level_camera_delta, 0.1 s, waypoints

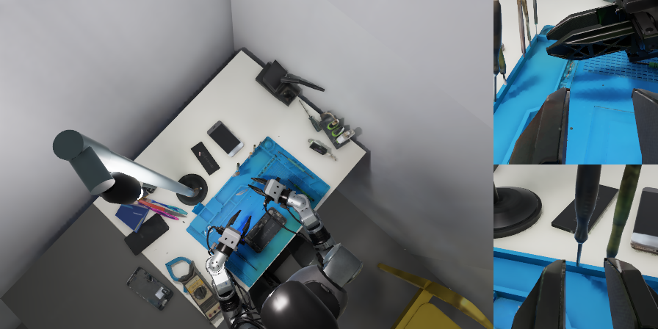R 22 985 123, -87 25 42, 43 2 90, 18. L -5 948 14, 50 22 84, 86 -2 -51, 31. Camera 1079, 0 98 19, 100 0 0

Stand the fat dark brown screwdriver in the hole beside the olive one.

done
